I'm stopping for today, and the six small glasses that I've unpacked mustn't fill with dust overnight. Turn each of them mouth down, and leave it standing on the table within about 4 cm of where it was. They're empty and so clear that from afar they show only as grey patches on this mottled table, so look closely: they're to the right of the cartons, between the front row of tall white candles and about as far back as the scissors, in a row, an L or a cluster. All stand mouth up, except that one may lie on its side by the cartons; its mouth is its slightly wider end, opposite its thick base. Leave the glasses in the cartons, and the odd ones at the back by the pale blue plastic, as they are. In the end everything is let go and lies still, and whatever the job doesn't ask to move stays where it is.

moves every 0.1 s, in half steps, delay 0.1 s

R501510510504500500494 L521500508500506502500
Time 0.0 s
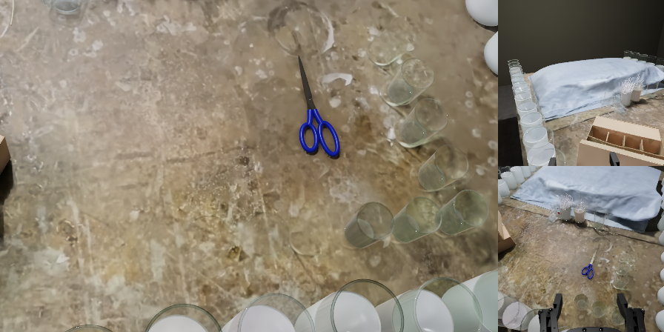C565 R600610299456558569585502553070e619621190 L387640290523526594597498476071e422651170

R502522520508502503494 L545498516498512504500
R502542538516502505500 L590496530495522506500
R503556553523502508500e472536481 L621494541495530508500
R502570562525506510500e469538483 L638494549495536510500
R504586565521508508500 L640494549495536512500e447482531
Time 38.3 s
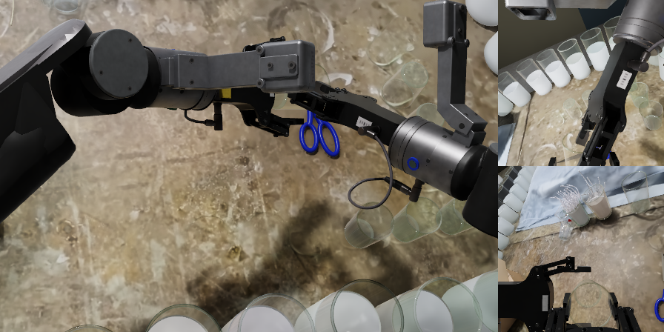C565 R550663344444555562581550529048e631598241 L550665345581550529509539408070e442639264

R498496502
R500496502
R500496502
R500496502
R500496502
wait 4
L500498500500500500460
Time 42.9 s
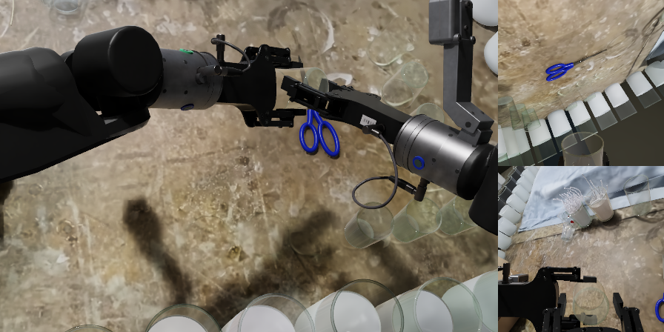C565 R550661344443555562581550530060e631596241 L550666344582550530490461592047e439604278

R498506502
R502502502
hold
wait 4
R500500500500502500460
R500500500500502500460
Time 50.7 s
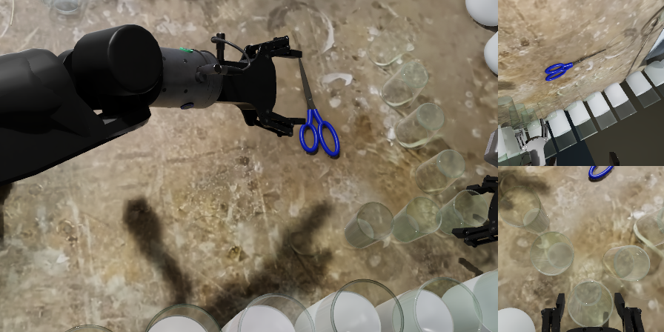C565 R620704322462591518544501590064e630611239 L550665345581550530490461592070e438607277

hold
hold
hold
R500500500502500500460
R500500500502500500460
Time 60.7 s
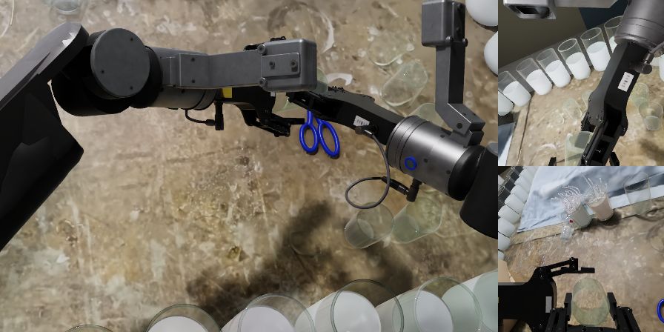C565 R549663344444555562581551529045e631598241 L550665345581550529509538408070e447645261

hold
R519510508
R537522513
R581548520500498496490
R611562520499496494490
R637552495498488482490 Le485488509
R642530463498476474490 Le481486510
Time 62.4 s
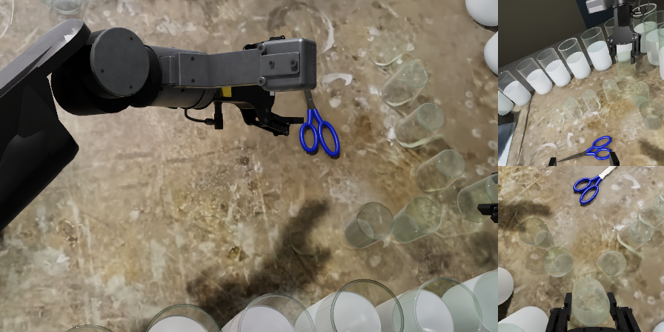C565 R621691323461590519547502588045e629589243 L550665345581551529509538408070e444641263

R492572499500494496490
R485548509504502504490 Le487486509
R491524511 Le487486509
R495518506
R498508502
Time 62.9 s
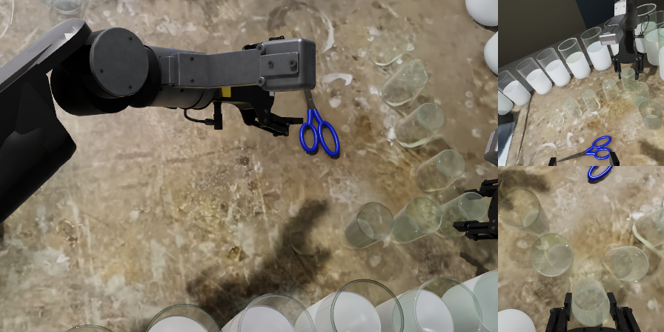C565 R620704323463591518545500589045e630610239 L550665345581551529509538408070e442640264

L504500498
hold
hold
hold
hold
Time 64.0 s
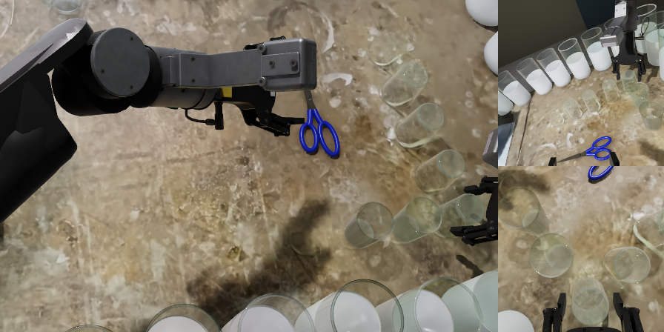C565 R620703323462590518545501589064e630606240 L550665345581551529509538408070e442639264

R488442495500496498500
R475430488498490498500
R455466466493478491500
R427494467497476494500e486442519
R422500479500480500500
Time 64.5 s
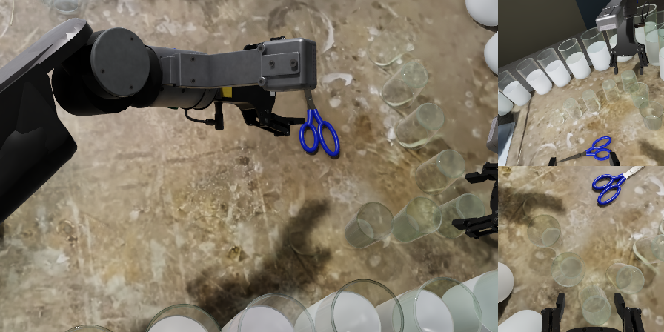C565 R609692321461591515536500593064e629586246 L550665345581551529509538408070e442639264

R441502485498486500500
R473504489498492500500
R488500497
hold
hold
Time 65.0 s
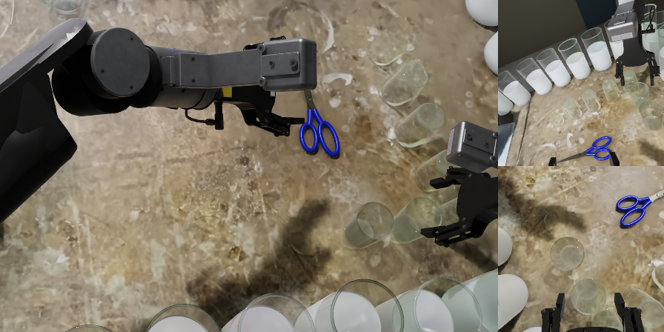C565 R602692319460591512530501596064e628585247 L550665345581551529509538408070e442639264

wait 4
R502518500
R502536502
R500550498
R498552496
R499544492
R501538488
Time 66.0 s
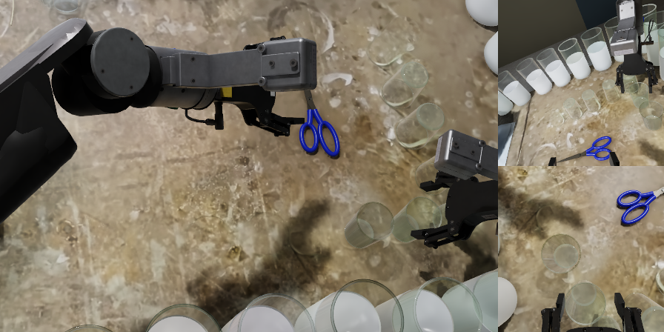C565 R602701319459590513530500595064e629592247 L550665345581551529509538408070e442639264

R503520492
R502508496
hold
hold
hold
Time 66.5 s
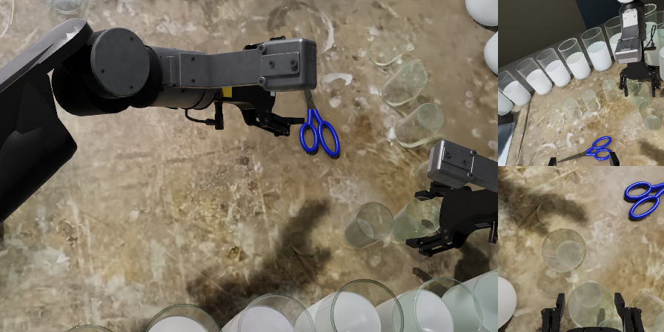C565 R602704318460591512529501596064e628591250 L550665345581551529509538408070e442639264

hold
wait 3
R500500500500500500460
R500500500500500500460
R500500500500500500460
R500500500500500500460
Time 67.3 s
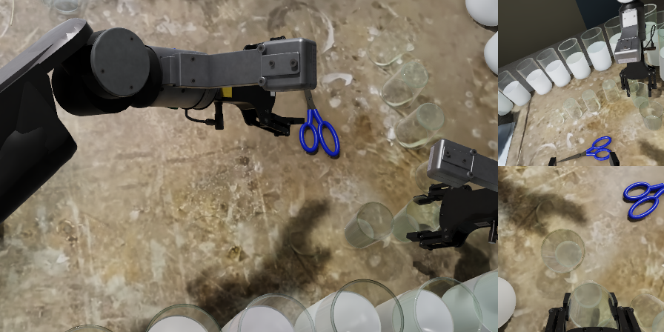C565 R602704319460591512530501596048e628591250 L550665345581551529509538408070e442639264

R500500500500500500460
R500500500500500500460
R500488500
R500478500500502500490
R496472504
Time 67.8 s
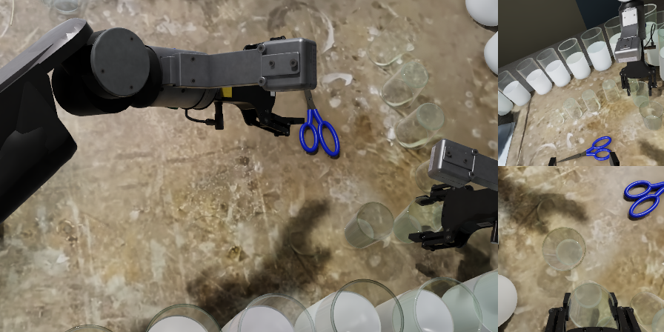C565 R603703318460591511530501596048e629591249 L550665345581551529509538408070e442639264

R493468507504504504490
R495456512499508512490e506504480
R493462511503508508490e495460506
R501458510505512507490
R503448494499514508490
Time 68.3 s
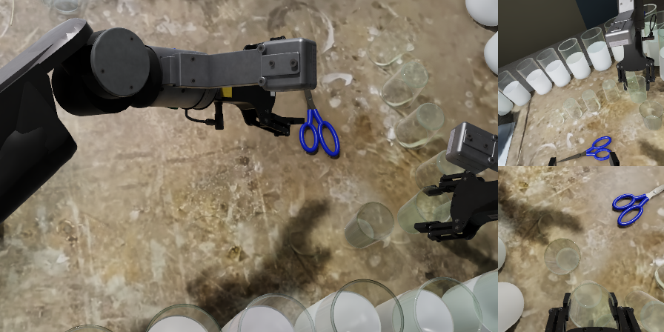C565 R601694319455588515537503593048e630588244 L550665345581551529509538408070e442639264

R506438501499518508490
R491428513498534522490
R476418526497550534490
R454438546497552536490
R432458560497552536490
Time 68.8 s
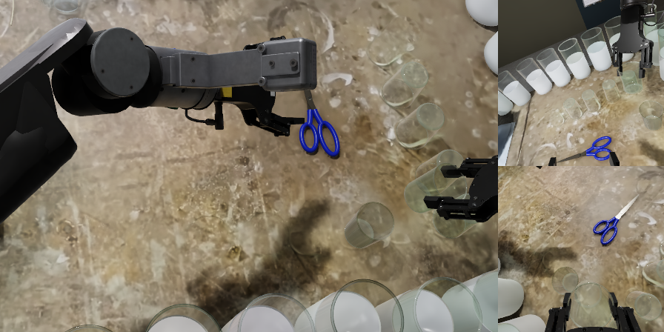C565 R597677325444577531565517574048e628577243 L550665345581551529509538408070e442639264

R411478570496550538490
R403488573497546536490e519570492
R393488574499544536490
R385482574500544538490
R377466549501534530490
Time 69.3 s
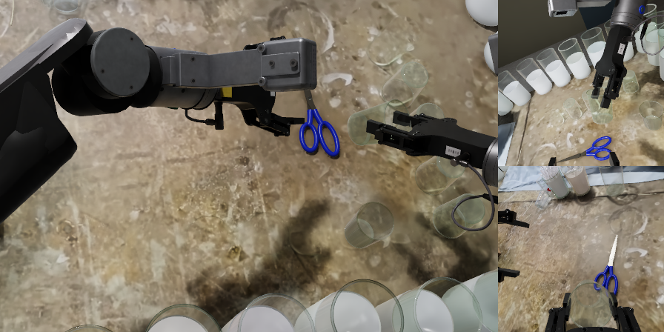C565 R575674344444560557583542538048e630589241 L550665345581551529509538408070e442639264

R371454524500524524490
R392448500501508514490
R411450482501498506490
R443462483
R457470486
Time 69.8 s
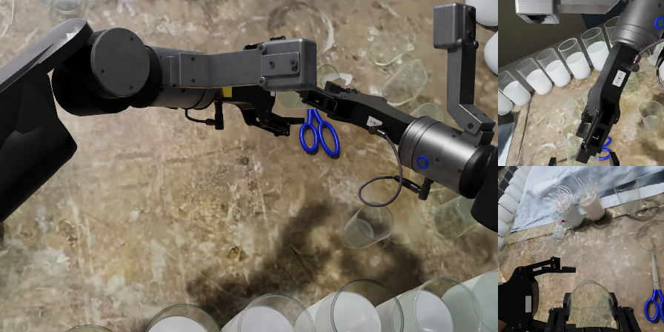C565 R552664345444555562582550529048e631598241 L550665345581551529509538408070e442639264

R480484494
R490490499
R498496502
R498496502
R498496502
R496496500
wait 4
L500500500500500500460
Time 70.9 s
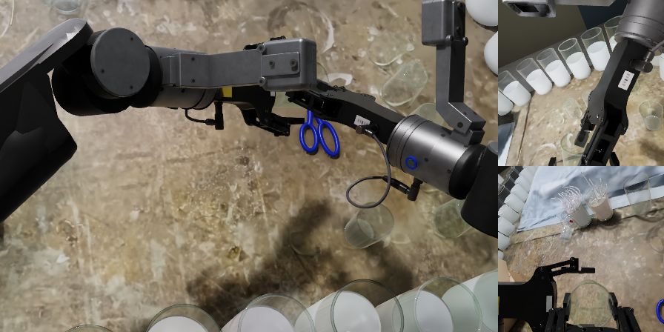C565 R549662344444555562581550529048e631598241 L550665345581551529509538408070e442639264

L500500500500500500460
L500500500500500500460
L500500498500500500460
L500500498500500500460
L500500498500500500460
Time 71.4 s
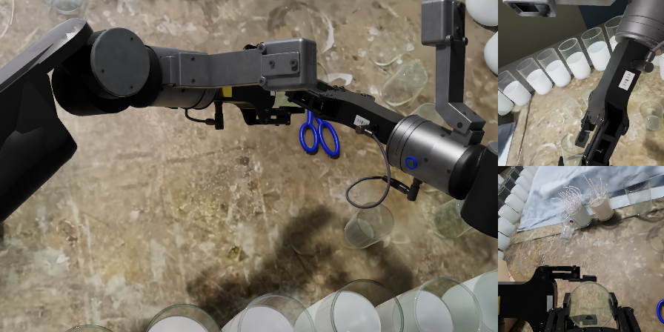C565 R549662344444555562581550529048e631598241 L550665345581551529510538408046e442639264

R502500500500500500514
R502500500500500500514
R508490497500502500512
R517480494
R530470485 L498500502508504503490
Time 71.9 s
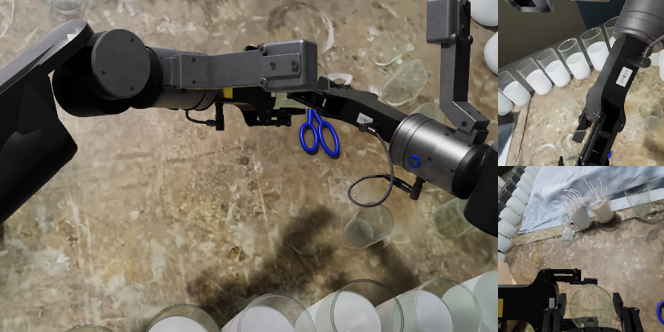C565 R550659344444554563581551529060e631593240 L551665345581550529509538408046e442639265

R538462481 L498500502514508503490e487484509
R538464485 L498500502535522513490e482472516
R531468489 L493502505556532521490
R517484494 L495502506574544529490
R508496497 L494502503585552534490
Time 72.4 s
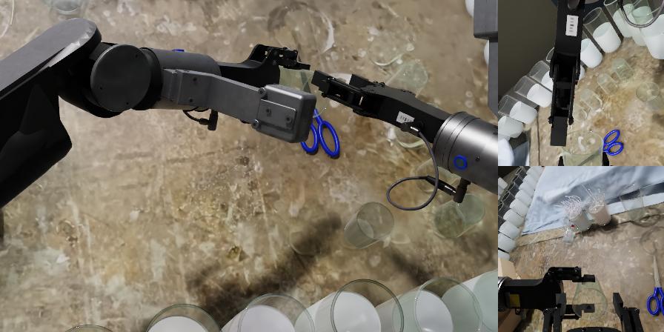C565 R557651341444555563582550529060e629577238 L551665344582550529482571432046e439633268

L495500506591554535490
L493500505591554535490
Re505514494 L494502503591556535490
Re507516495 L495500506589556534490
L495502506589554534490e503458516
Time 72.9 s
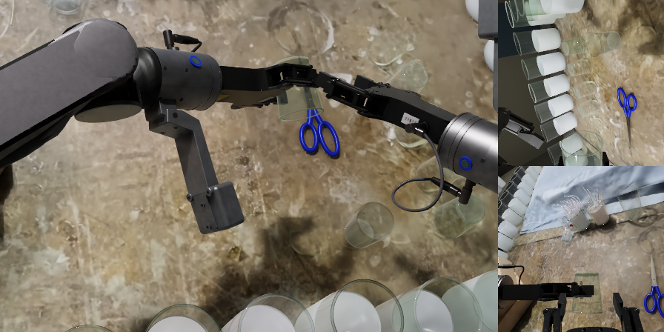C565 R558651340444555562582550529060e629576237 L551665344582550530445582514046e437622273

L500496502591556535490e503460514
L502496498589556532490
L504494498591556533490
L502498498587554532490
L502498498583554532490
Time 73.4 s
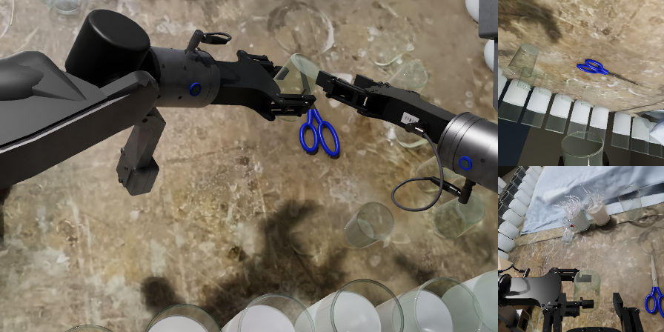C565 R558651340444555562582550529060e629578237 L550666345582549530460510591046e438610276

R496506502 L502498498570544527490
R494510503e506526503 L502496498558536521490
R481524508e509548511 L502498498537524513490
R472534516 L502496500521512508490e500498500
R467538513 L502498502510506505490e498508500
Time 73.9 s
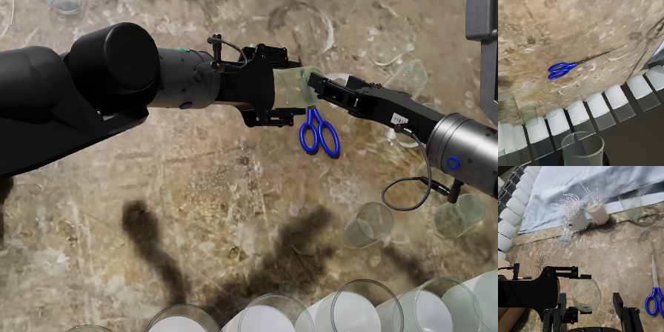C565 R555655342445555563582549529060e630583238 L550666344582550529489464593046e439603278

R469538511 L502496500
R477528510 L500498504
R483520506 L500496504
R492510503 L500498504
R496504502
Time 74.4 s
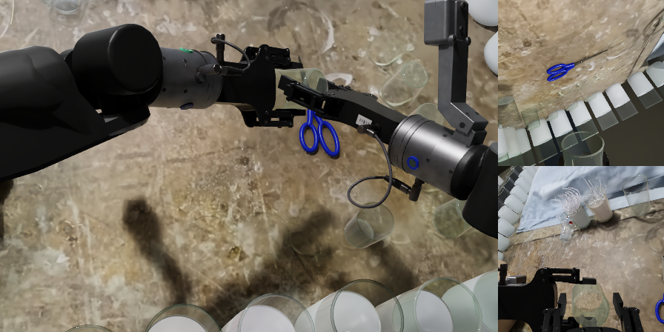C565 R549662344444555562582550529060e631598241 L550666344581550529491462592046e439604278

hold
hold
hold
hold
R502502500500500500460
R500502500500500500460
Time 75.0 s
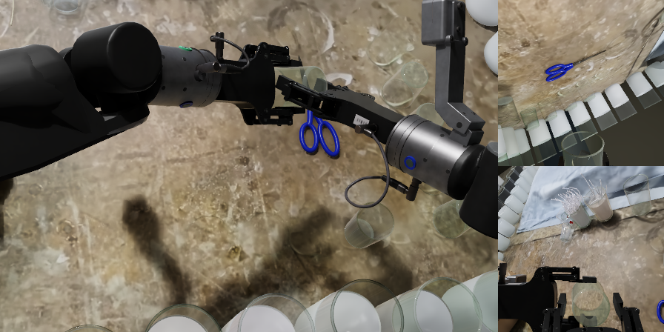C565 R549662344444555562582550529054e631598241 L550666345581550529491462592046e439604278

R500502500500500500460
R500500500500500500460
R500500500500500500460
R500500500500500500460
L500498498500500498526
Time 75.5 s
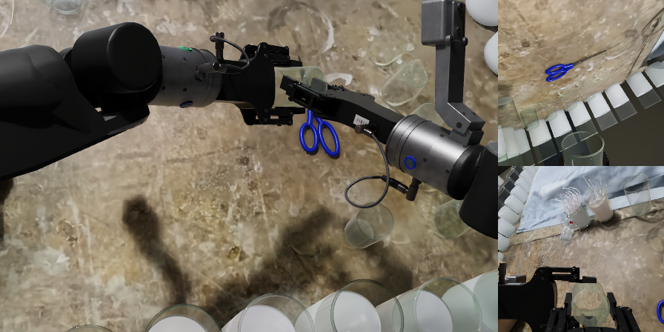C565 R549662344444555562582550529045e631599241 L550666345581550529491462592046e439604278

L500498498500500498526
L500500500500500500522
L496502504500498502506
L496502502
hold
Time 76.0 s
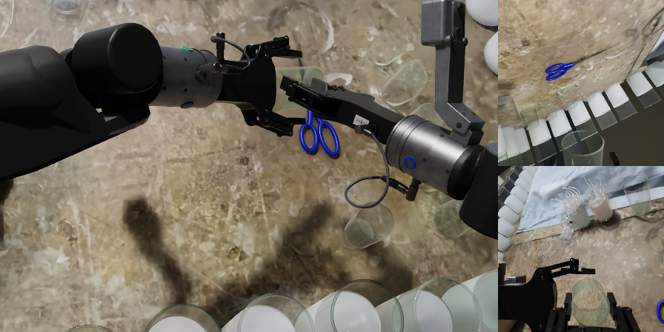C565 R549662344444555562582550529045e631599241 L550665344582550529490462592070e439604278

hold
R518510506
R535522511
R573544519500498498490
R598556523500496496490
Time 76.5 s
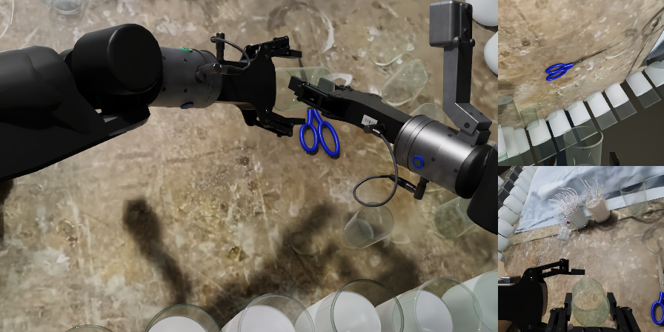C565 R555666346442553562580550531045e631596241 L550665344581550530490462592070e439604278

R617548491500482482490
R617530453501466472490
R619514433501458466490
R611508424501456464490 Le496512498
R604508423504454462490e480416504 Le496514498
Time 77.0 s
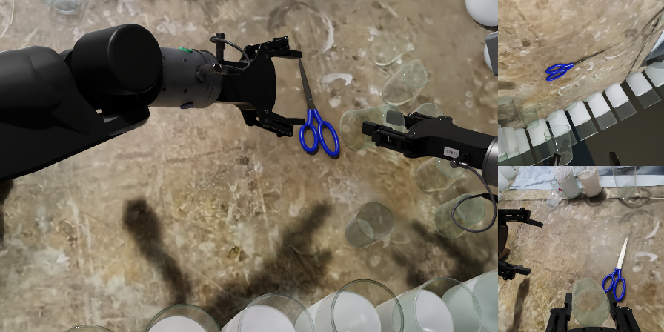C565 R582672335439566544576532557045e630585240 L550665345581550530490461592070e439604278

R600510423504452460490e479432506
R587532430500448458490
R574546441502446458490
R541574468503448464490
R515602485501452466490
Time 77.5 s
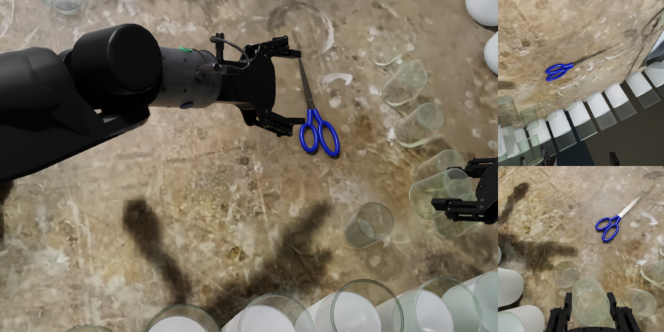C565 R601680320450584522550507586045e628577241 L550665345581550530490462592070e438605277

R496600496502468480490
R490586497501482492490
R494562497498492496490
R488542503
R491522507 Le496512498
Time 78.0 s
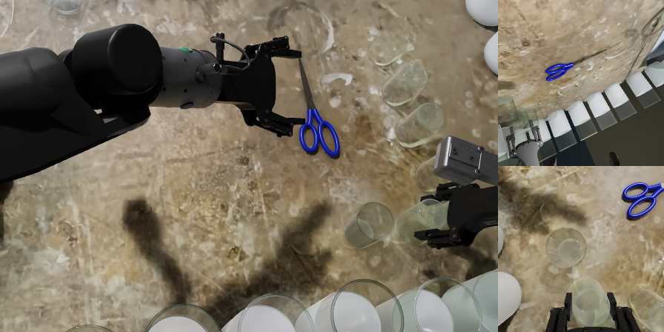C565 R603702318461591511529501596045e631601240 L550665344581550530490462592070e438606277

R493514507 Le496514498
R498506504
hold
hold
hold
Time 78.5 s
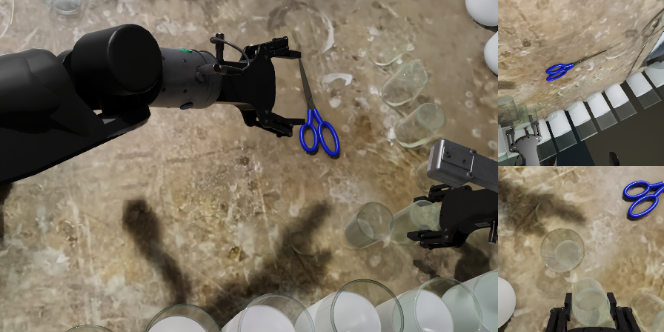C565 R602704319460591512530501595045e631607239 L550666344581550530490462592070e438607277

hold
hold
hold
hold
hold
R500498502502500500521
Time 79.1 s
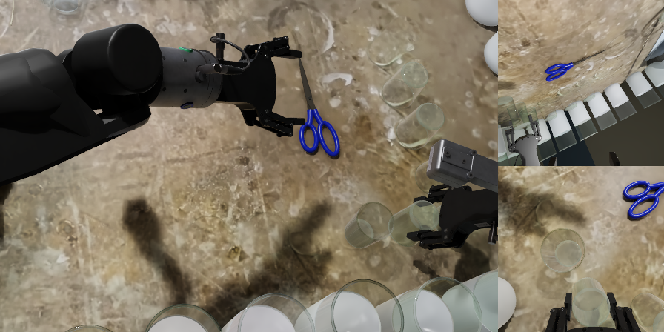C565 R602704318460591512530501595045e631606239 L550665345581550530490462592070e438607277

R500498502502500500521
R500474496498498500518
R498448498
R462438495
R423446481e479366536
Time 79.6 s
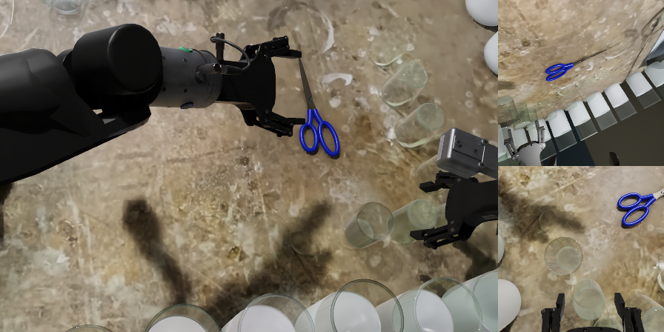C565 R598695320458590514531500595064e631596242 L550665345581550530490462592070e438607277

R416474470496496496500e484424521
R428498475
R455504488
R480500496
hold
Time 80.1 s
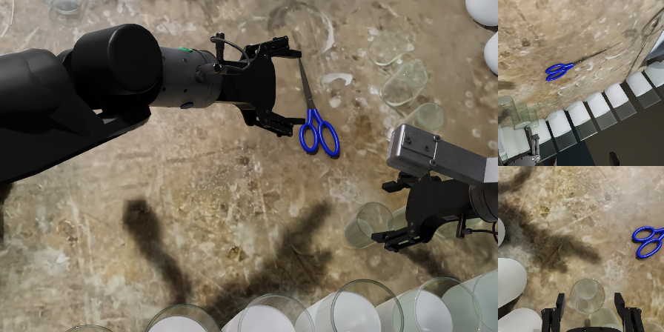C565 R584691316460591512530501596064e629585245 L550665345581550530490462592070e438607277

hold
R500522498
R500540496
R498552496
R496552496
R496542496e506616454
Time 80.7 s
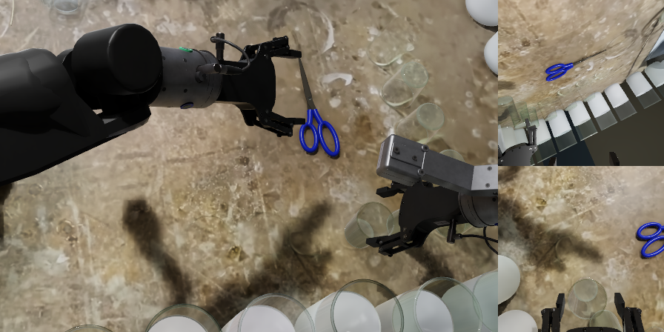C565 R586699315462592511528500596064e630594243 L550665345581550530490462592070e438607277

R483524510503504508500
R495508510
R496502502
hold
hold
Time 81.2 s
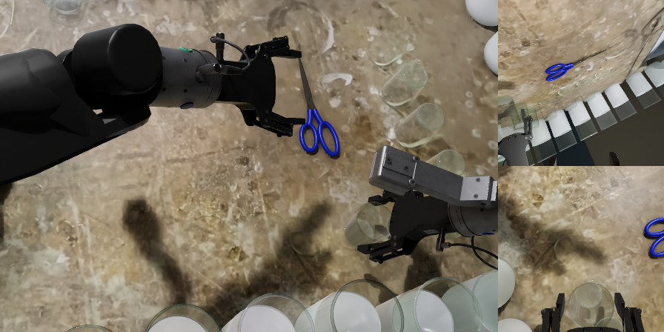C565 R584704315460591512530500595064e631609238 L550665345581550530490462592070e438607277

hold
R500500502500500500460
R500500502500500500460
R500500500500500500460
R500500500500500500460
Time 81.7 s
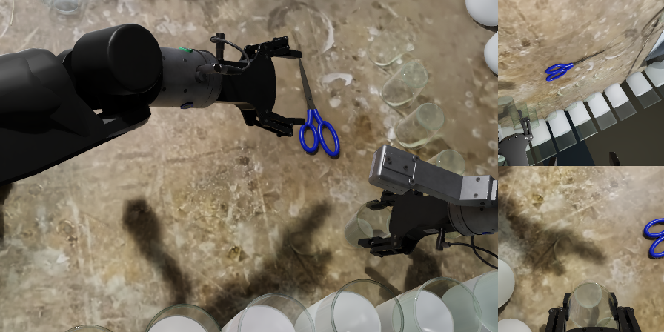C565 R584704316459591512530500595048e631609238 L550665345581550530490462592070e438607277

R500500500500500500460
R500500500500500500460
R500488500
R500476500500502500490
R502470500500502500490
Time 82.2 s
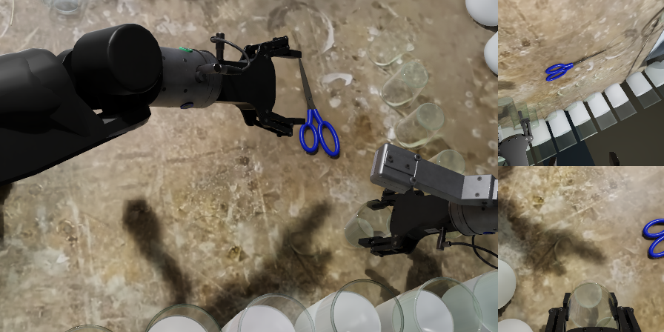C565 R584701316459590513531500595048e631608237 L550665345581550530490462592070e438607277

R505474494498502500490
R505464492498508504490e501564442
R502444496501518512490e501604408
R500430498502530522490e497588407
R504432498500530520490
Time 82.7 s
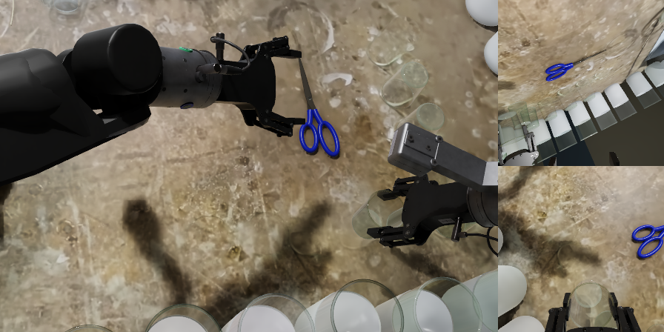C565 R584689316454587517541504591048e631612231 L550665345581550530490462592070e438607277

R488430519497540528490
R476424542498556540490
R465442573498562544490
R453462592500562544490
R444476603498558542490
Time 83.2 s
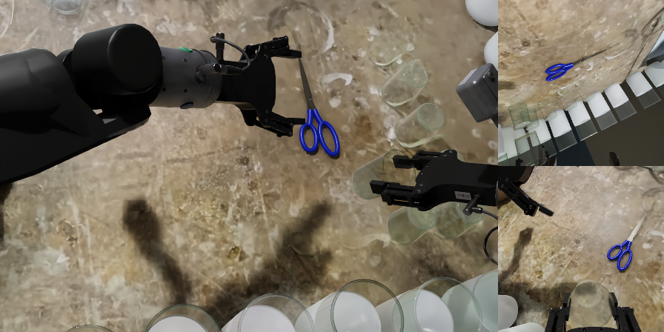C565 R578676329442571540574526562048e624628223 L550665345581550530490462592070e438607277

R436480607500556544490e435612534
R415466591502550540490e413618532
R397456569501544534490
R393440526502520522490
R402434493505502511490e448542515
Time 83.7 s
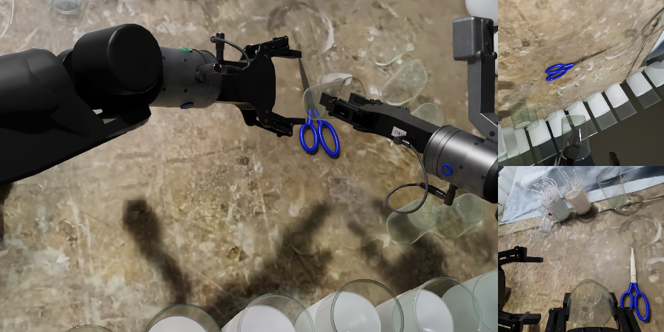C565 R559670346445557561582550528048e608652228 L550665345581550530490462592070e438607277

R437450486e487510505
R457472486
R478486494
R488492499e504498500
R498496500e508494501
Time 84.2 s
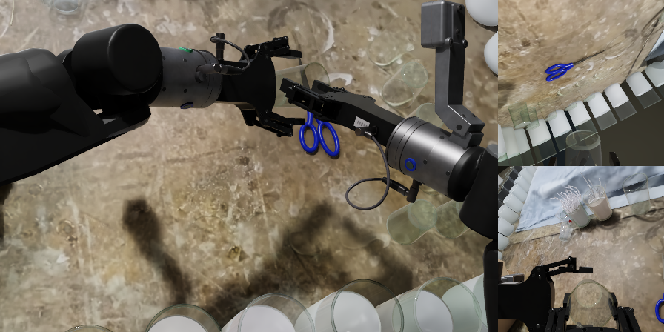C565 R549663344444554562581550529048e601657230 L550665345581550530490462592070e438607277

hold
hold
hold
hold
L500500500500500500460
L502500500500500500460
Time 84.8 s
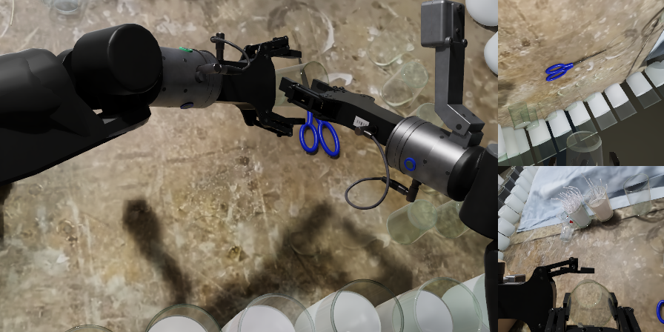C565 R549663344444555562582550529048e602656230 L550665344581550530490462592065e438607277

L502500500500500500460
L502500498500500500460
L502500498500500500460
L502500500500500500460
R500498502500500500514 L500500500
